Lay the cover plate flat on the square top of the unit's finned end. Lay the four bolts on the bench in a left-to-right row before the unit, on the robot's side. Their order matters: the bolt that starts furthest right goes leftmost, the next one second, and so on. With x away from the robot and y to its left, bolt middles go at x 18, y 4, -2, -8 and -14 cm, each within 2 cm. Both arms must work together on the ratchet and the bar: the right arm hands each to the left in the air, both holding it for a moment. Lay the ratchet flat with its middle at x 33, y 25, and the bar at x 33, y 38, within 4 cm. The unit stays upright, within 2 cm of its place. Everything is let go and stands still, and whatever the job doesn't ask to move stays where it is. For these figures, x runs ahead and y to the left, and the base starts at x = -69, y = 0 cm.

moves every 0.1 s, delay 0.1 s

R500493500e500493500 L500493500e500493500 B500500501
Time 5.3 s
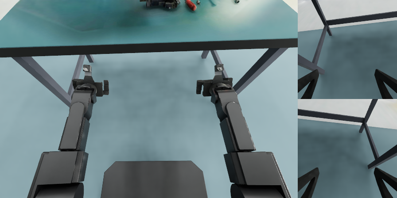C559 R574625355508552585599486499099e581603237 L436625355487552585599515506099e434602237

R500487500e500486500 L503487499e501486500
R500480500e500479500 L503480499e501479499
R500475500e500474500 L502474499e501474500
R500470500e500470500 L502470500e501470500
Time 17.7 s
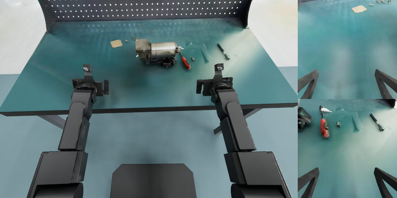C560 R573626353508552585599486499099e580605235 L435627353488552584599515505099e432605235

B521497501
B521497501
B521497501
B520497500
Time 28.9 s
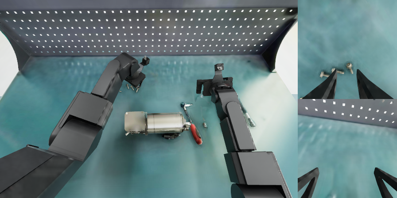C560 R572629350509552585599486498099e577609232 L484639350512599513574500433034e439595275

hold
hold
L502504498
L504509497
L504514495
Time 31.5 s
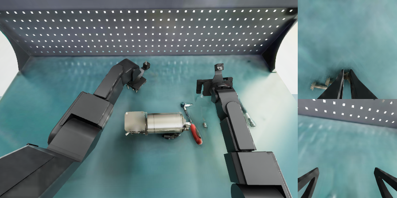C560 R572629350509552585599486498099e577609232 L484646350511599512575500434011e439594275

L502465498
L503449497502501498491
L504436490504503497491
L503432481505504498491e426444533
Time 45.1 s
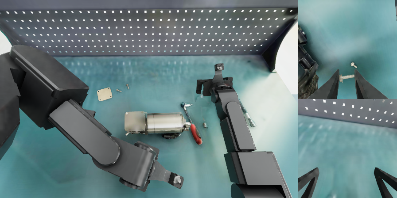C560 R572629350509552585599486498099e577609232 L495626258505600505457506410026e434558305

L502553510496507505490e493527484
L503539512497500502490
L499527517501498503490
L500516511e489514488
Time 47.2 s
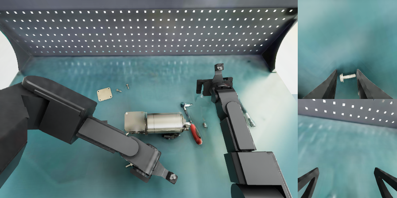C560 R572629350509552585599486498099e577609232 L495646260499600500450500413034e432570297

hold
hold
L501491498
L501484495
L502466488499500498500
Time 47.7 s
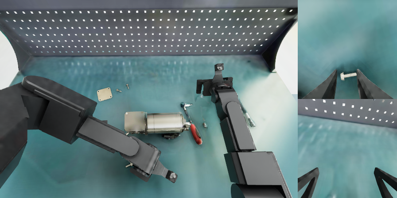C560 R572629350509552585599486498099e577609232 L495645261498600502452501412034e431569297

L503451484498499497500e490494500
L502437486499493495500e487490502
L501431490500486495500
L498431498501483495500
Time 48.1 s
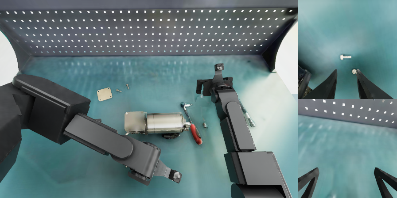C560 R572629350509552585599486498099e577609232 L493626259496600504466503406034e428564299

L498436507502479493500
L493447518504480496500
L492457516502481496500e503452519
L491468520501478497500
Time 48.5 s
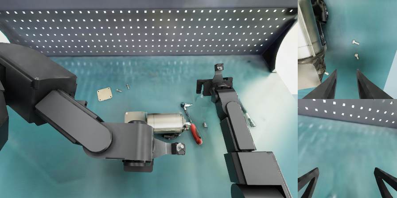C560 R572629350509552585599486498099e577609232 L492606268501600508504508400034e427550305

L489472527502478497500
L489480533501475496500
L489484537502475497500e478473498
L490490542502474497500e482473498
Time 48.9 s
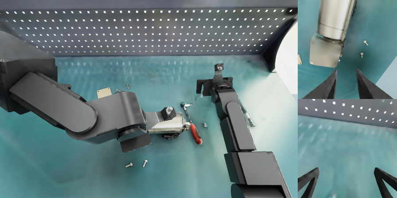C560 R572629350509552585599486498099e577609232 L487599280501600509540508409034e419541305

L489493548504474498500
L487501549502472498500
L488506548501472498500
L489513548500472497500e490501494
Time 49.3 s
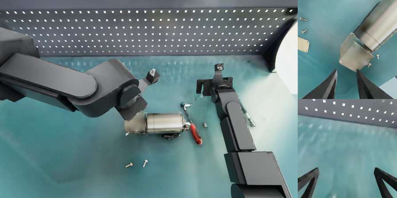C560 R572629350509552585599486498099e577609232 L483597300500599515571510430034e412536303

L488517549500472497500e495502496
L486519553502472499500
L488522553501471498500
L488532548499472497500
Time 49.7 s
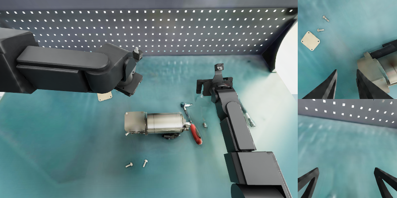C560 R572629350509552585599486498099e577609232 L477604321498599517593508464034e410540301

L490534549500472497500
L493537548500472497500
L494540547500472497500
L493545544499472497500
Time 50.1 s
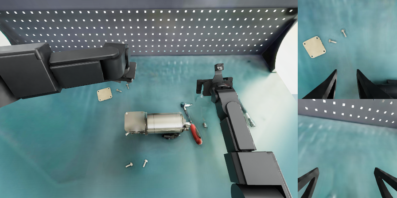C560 R572629350509552585599486498099e577609232 L472617341496598519600504502034e415552299

L492547541499472497500
L495544531499476497500
L498541522498481498500
L501530509498490498500
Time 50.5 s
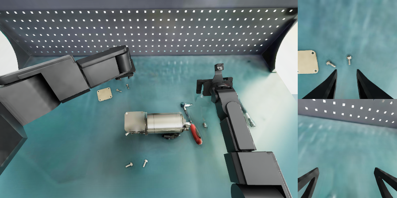C560 R572629350509552585599486498099e577609232 L468633356492598519594501534034e424564298

L504522500498497499500
L506511495
L507505496
L511501497
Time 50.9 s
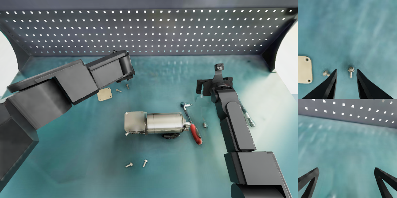C560 R572629350509552585599486498099e577609232 L467638357491598517592502538034e427567298

L511501497
L511500497
L511500497
L509500497
L506500498
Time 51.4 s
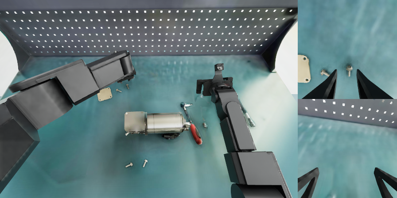C560 R572629350509552585599486498099e577609232 L469638357492598517593501537034e428567298

L503501498
L502500499
L502499500
L502499500
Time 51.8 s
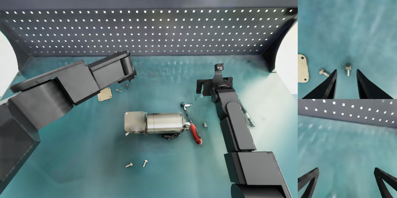C560 R572629350509552585599486498099e577609232 L469639356493598517593501537034e428568298

hold
hold
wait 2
L502503499
L503508497
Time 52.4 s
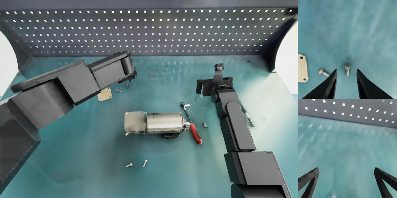C560 R572629350509552585599486498099e577609232 L469639356493598517593500537034e429568297

L503513496
L501515496
L496512499
L494510499
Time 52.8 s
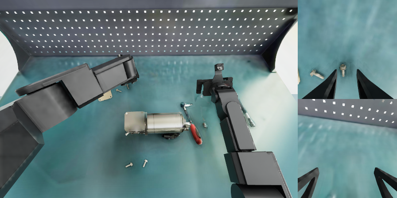C560 R572629350509552585599486498099e577609232 L472643355494598518594500535034e430570297

L495508500
L496508500
L496505499
L495503499
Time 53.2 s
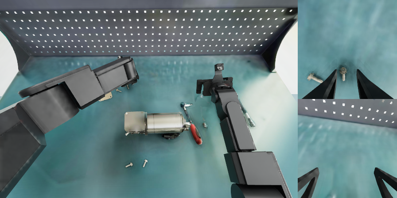C560 R572629350509552585599486498099e577609232 L472645355494598518593500535034e431571296

L495502500
L495502500
L495502500
L496502499
L497501499
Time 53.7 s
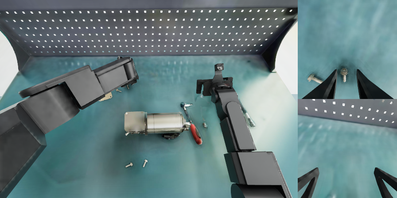C560 R572629350509552585599486498099e577609232 L471645355493598517593500536034e431571296

hold
hold
hold
L499499501500499500467
L500499501500499500467
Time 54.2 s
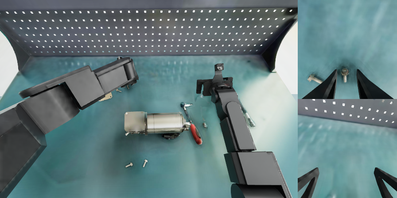C560 R572629350509552585599486498099e577609232 L471646355493598517593500537021e431571296

L499499500500500500480
L500499500500500500491
L501499500500500500491
L501499500500500500491
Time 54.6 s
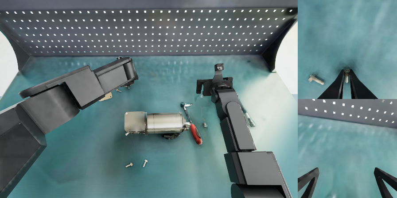C560 R572629350509552585599486498099e577609232 L471646355493598517593500537011e431571296

L500491500
L500483500
L504465499501503499491
L505448500502505499491
L510436492503511499491
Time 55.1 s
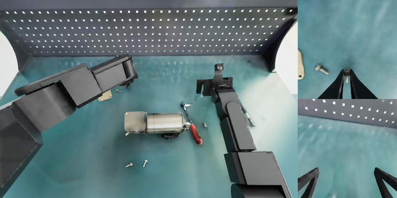C560 R572629350509552585599486498099e577609232 L470637353493599513592501538011e427566298

L516434482503515499491
L522440469502520499491
L525445461502523498491
L527453453502525499491e487471506
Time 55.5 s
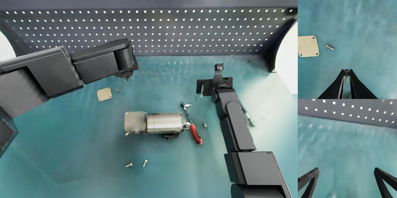C560 R572629350509552585599486498099e577609232 L476615342498599514598499519011e420554301

L526458448501526499491
L528466443501527499491
L527469442501527500491
L527477438501528500491
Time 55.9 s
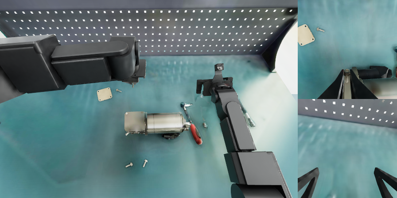C560 R572629350509552585599486498099e577609232 L486602321503599512599499487011e419545304

L528482438502529500491
L531489433501531500491
L530494433502531500491e542488517
L528502434501531500491e549495515
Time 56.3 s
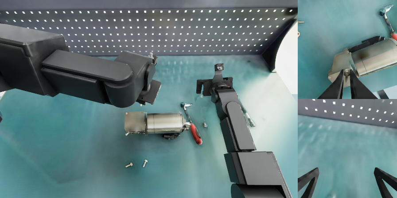C560 R572629350509552585599486498099e577609232 L496599299507599514588500453011e429542309

L526507434501533501491
L523517439501532501491
L520525440501532501491
L516536446500531501491
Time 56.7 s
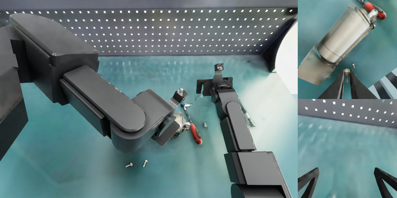C560 R572629350509552585599486498099e577609232 L507605276511599513561503421011e448544311

L513542450499531501491
L507552466500528501491e512532489
L505560479500528501491e497533487
L494565493499521503491
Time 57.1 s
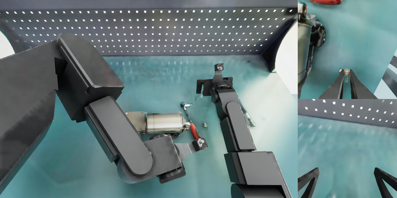C560 R572629350509552585599486498099e577609232 L513623258518598503518500402011e458554309

L491560509501516502491
L493545514502510502491e476517491
L494534513501505502491e475521489
L495524505
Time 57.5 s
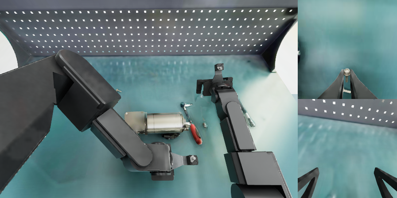C560 R572629350509552585599486498099e577609232 L510642259517599498499499400011e452561305

L499515508
L501506505e490510493
L500502501e490509494
hold
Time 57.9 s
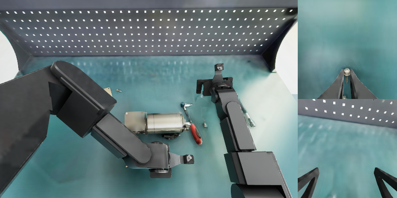C560 R572629350509552585599486498099e577609232 L511645260517598499500499400011e448566303

L499501502
L499500502
L499500502
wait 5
L500499501500500499525
L500499501500500500525
L500500501501499500521
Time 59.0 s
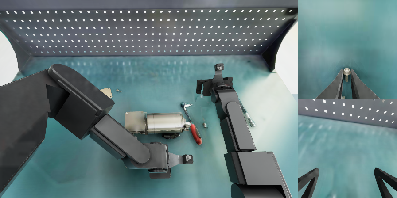C560 R572629350509552585599486498099e577609232 L510646261517599500500500400031e447567302

hold
L501499498
L500500497
L500500497
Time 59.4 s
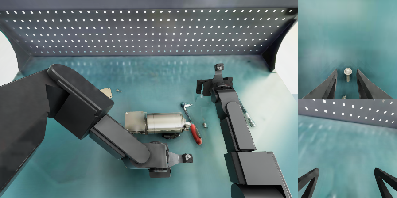C560 R572629350509552585599486498099e577609232 L510646262517598501501501400034e446567302

L500492498
L500485499
L493478494502502499500e480503495
L485473493504502498500e470505492
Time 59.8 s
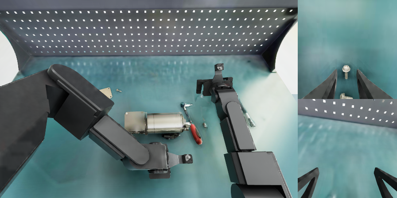C560 R572629350509552585599486498099e577609232 L510642262516599505499505400034e443567302

L466473485503500497500
L455470482506504497500
L444468485505505499500e437489485
L443466497506505498500e420480478
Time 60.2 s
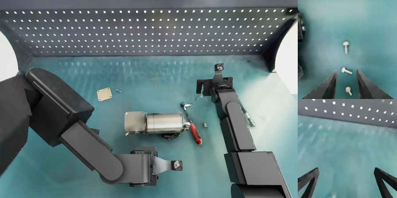C560 R572629350509552585599486498099e577609232 L495632259520597514494516401034e427564298

L441470511503501497500
L447472519502503496500
L451475538502503499500e429433475
L453481544501502500500e435436465
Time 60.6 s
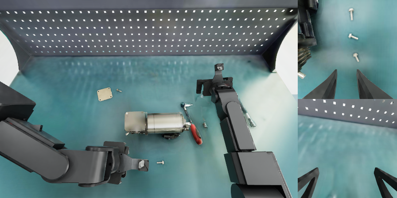C560 R572629350509552585599486498099e577609232 L472623265524596513488516402034e400548291

L464486558502500498500
L465492570503501501500
L473498575503502502500e487470490
L475502574501501503500e493486493
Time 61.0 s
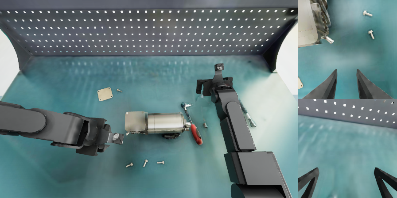C560 R572629350509552585599486498099e577609232 L461619284527596508481513403034e386529284

L481507576499499502500
L484510574498501504500
L491510578500503504500e526500528
L494511576500503504500e529506528
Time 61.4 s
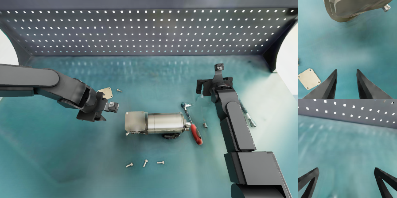C560 R572629350509552585599486498099e577609232 L456623308525597501475507403034e391527289

L496515575499501504500
L498519572499502505500
L501519570500502506500
L500520566499502506500
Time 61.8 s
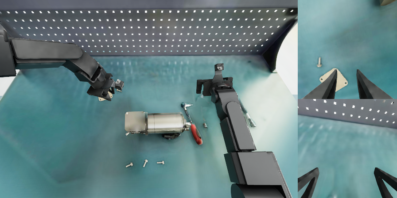C560 R572629350509552585599486498099e577609232 L458629333522597495470502405034e406530300

L500519552500501505500e548516523
L498519539501499505500e539517515
L497518517
L497513510
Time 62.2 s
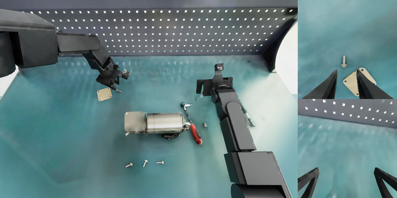C560 R572629350509552585599486498099e577609232 L459637347518598494468500405034e421534308

L498506503
L499503501
hold
hold
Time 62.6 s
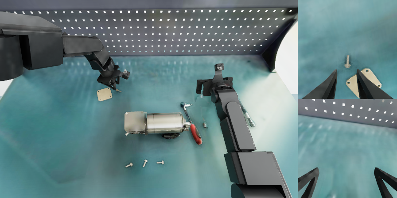C560 R572629350509552585599486498099e577609232 L458638348518598494468500405034e423536308

hold
hold
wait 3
L500505499
L501511499
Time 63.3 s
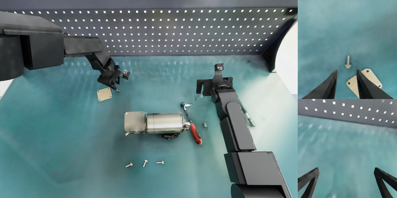C560 R572629350509552585599486498099e577609232 L458639348517598495468501405034e424537308

L501514497
L500514497
L499511499
L499510500
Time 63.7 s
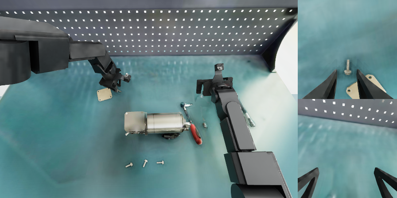C560 R572629350509552585599486498099e577609232 L459644348517598495468501405034e426540308

L499506499
L499502499
L499500500
hold
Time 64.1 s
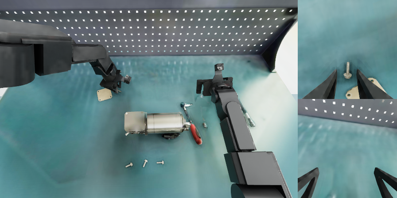C560 R572629350509552585599486498099e577609232 L459645348517598495468500405034e427541308

L499500500500500501467
L500500499500500500467
L501499499500500500480
L500499499500500500491
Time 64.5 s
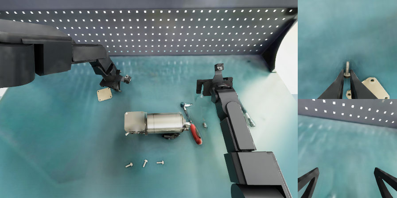C560 R572629350509552585599486498099e577609232 L458645348517598495468500405011e427541309

L501499499499500500491
L501499499499500500491
L501491500
L500483500
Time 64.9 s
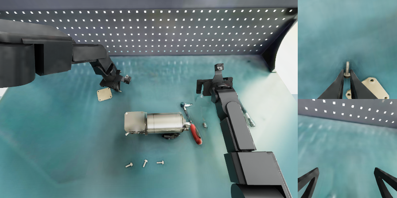C560 R572629350509552585599486498099e577609232 L458645347515599494468499405011e426540308

L508468493500499499491
L511456488501498498491
L521446478501498496491
L528444469501498497491
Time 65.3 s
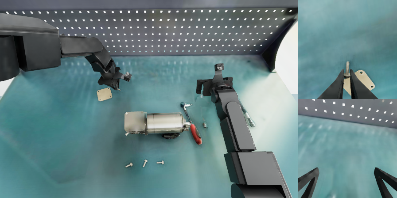C560 R572629350509552585599486498099e577609232 L460633342514599495474499404011e418534306

L534445461502499497491e464482484
L535447458502499496491e470485484
L537451453501499495491
L536454452501500497491
